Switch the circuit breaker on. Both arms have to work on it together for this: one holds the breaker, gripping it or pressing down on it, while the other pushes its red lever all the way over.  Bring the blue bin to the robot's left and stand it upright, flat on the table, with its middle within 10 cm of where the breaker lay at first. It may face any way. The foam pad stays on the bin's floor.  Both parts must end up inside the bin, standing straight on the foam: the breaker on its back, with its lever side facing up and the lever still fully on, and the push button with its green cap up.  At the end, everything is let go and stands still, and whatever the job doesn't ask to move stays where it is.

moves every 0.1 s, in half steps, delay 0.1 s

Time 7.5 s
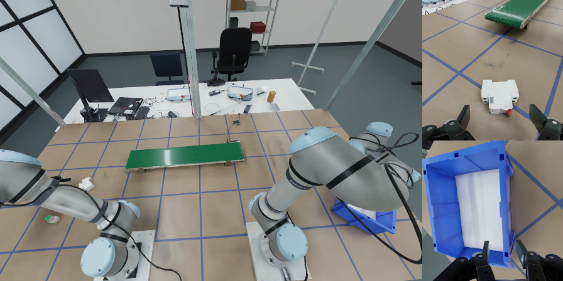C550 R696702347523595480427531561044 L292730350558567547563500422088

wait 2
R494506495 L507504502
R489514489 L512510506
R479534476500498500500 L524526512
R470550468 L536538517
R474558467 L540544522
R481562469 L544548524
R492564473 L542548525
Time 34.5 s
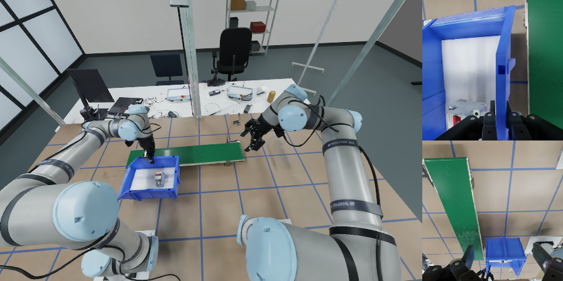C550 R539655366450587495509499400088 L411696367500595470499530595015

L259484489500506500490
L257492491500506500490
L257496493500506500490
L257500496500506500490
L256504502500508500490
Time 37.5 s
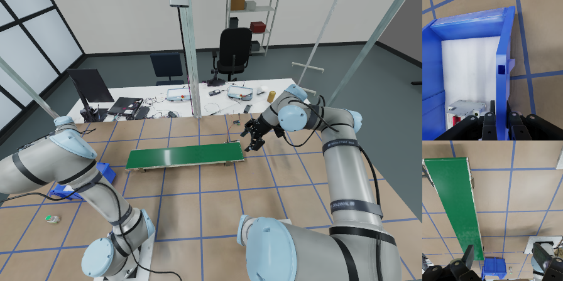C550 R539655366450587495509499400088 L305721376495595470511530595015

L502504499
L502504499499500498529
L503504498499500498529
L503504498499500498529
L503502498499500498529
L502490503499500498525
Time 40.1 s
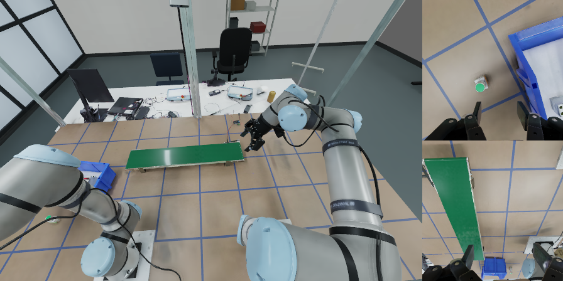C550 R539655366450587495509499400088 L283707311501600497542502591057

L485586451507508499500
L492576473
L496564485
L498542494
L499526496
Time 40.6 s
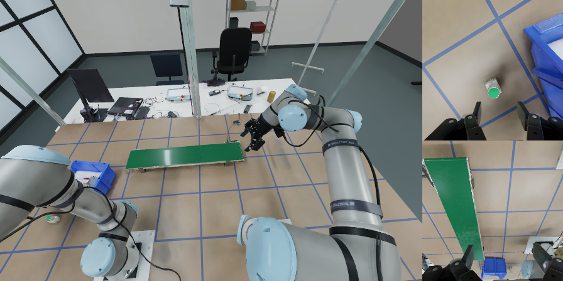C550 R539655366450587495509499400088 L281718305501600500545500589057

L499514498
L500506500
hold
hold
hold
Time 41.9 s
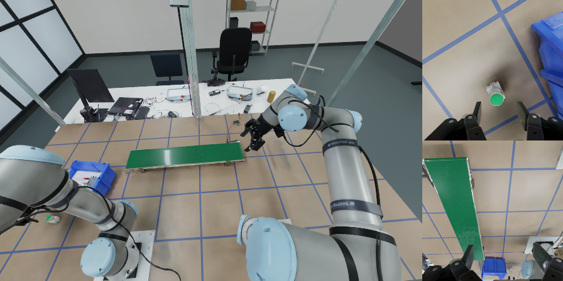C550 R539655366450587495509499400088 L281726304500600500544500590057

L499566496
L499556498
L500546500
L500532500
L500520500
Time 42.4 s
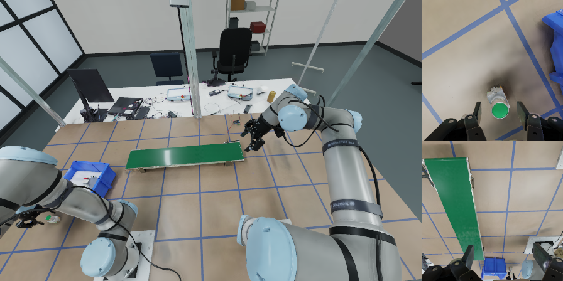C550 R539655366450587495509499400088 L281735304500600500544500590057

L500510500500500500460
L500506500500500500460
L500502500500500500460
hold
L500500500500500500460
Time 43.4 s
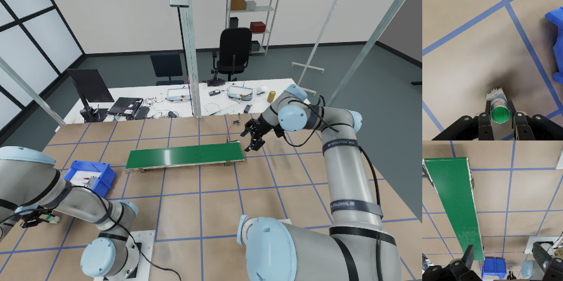C550 R539655366450587495509499400088 L281735304500600500544500590027

L498384501
L498354501
L500342500
L500340500
L500356500
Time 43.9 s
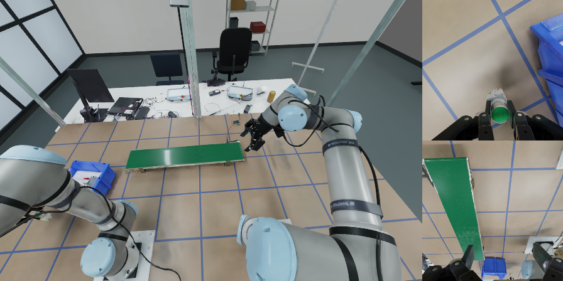C550 R539655366450587495509499400088 L281717304500600500544500590027

L500374500
L500404500
L500426500
L499452498
L499470498
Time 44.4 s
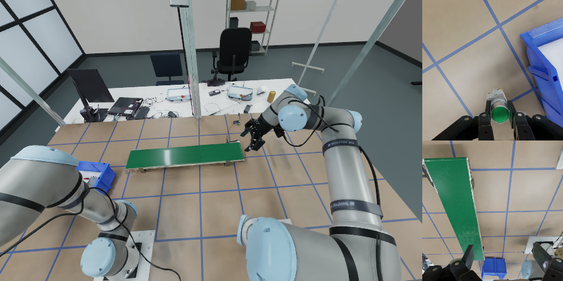C550 R539655366450587495509499400088 L281702304500600500544500590027

L499482498
L499490498
L499492498
L497494500
hold
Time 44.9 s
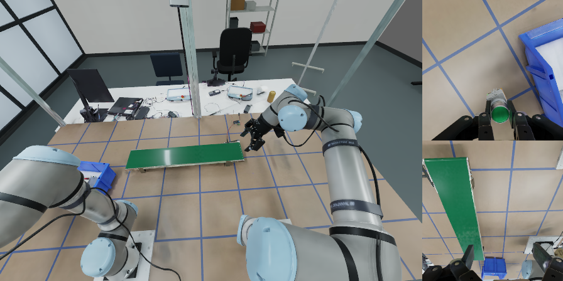C550 R539655366450587495509499400088 L281699304500600500544500590027

hold
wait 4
L503498510
L505492519
L511482550
L516474579
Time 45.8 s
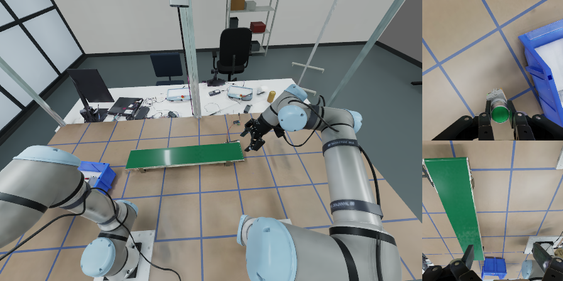C550 R539655366450587495509499400088 L281698305500600500544500590027

L524474623
L530478659
L535486688
L538492709
L539502707
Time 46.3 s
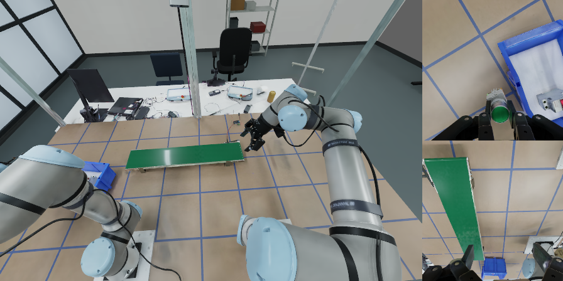C550 R539655366450587495509499400088 L284695326500600500544500590027

L540512702
L534542668
L529570639
L521604595
L514630560
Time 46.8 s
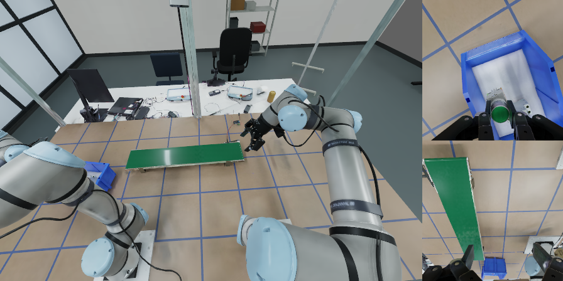C550 R539655366450587495509499400088 L289700352500600500544500590027

L509636534
L507632515
L505612506
L505592504
L504574502
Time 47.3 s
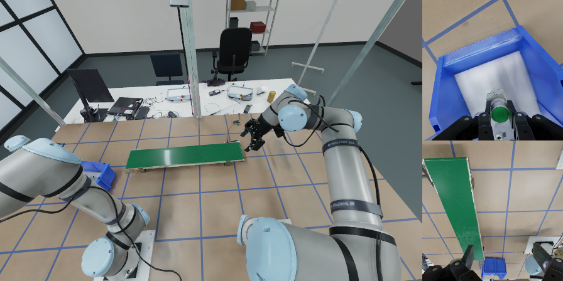C550 R539655366450587495509499400088 L290719356499600500544500590027

L506564501
L504552499
L504546499
L503532500
L503522500
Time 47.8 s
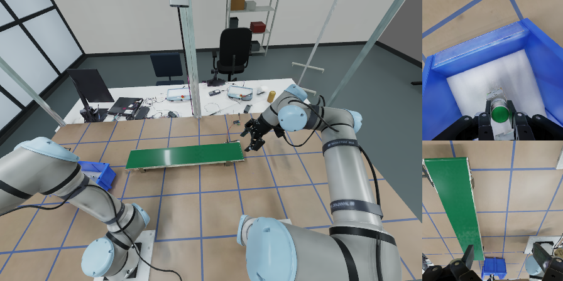C550 R539655366450587495509499400088 L290727356499600500544500590027

L503514500
L503508500
L503506500
L503504500
hold
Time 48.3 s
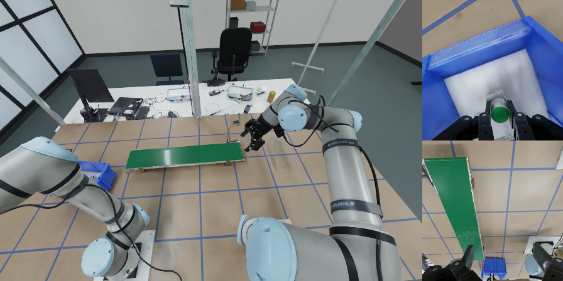C550 R539655366450587495509499400088 L290728356500600500544500590027

hold
L502500499500500500521
L502498499500500500521
L500498500500500500521
L500498500500500500521
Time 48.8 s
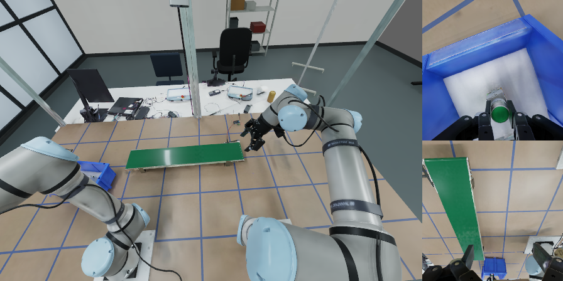C550 R539655366450587495509499400088 L290729356500600500544500590028

L500488500500500500520
L500478500500500500505
L498450501
L497424502
L500386500
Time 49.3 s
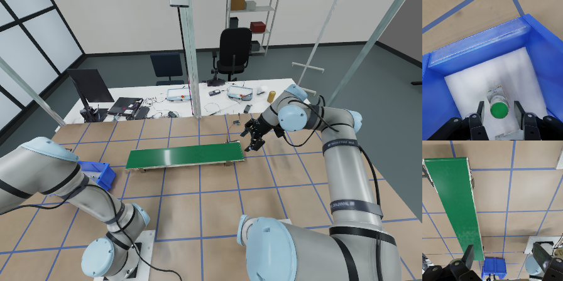C550 R539655366450587495509499400088 L291725356500600500544500590048

L506356498
L520334490500500500540
L533324484500500500540
L544332479500500500540
L552344475500500500540
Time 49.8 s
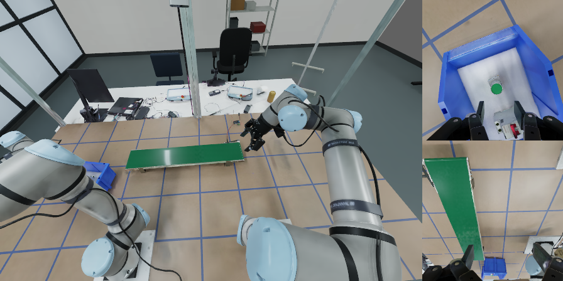C550 R539655366450587495509499400088 L293703355500600500544500590058

L549370475500500500530
L546390477500500500515
L537418482
L527438486
L517460492
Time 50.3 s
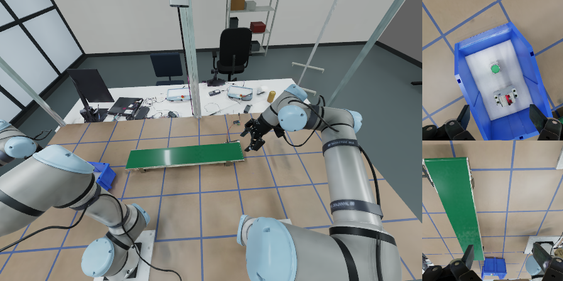C550 R539655366450587495509499400088 L300686351501600499544500590088

L509474495
L503484498
L502490499
L500494500
L498496501
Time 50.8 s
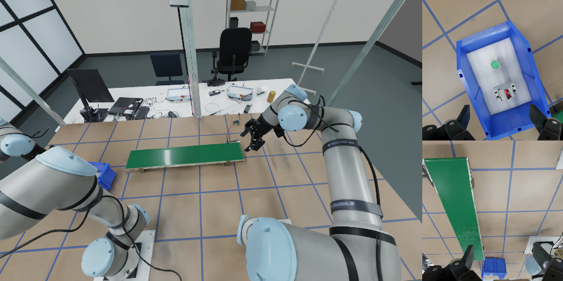C550 R539655366450587495509499400088 L302684351501600499544500590088

hold
hold
hold
hold
hold
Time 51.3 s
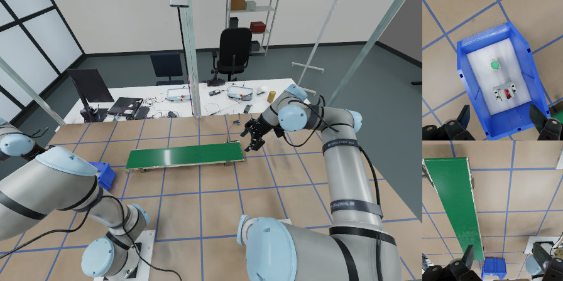C550 R539655366450587495509499400088 L301683351500600500544500590088

hold
hold
hold
hold
hold
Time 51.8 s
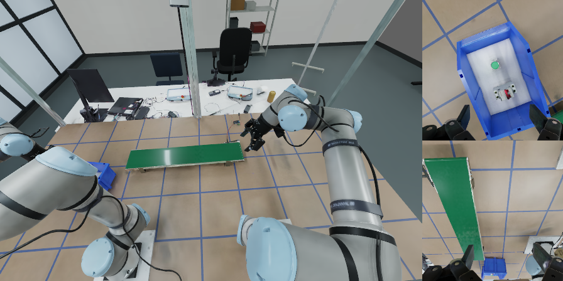C550 R539655366450587495509499400088 L301683351500600500544500590088

hold
hold
hold
hold
hold
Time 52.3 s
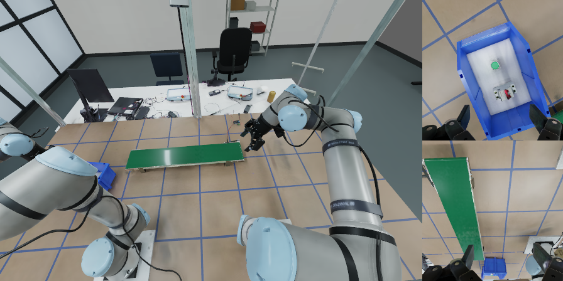C550 R539655366450587495509499400088 L301683351500600500544500590088

done
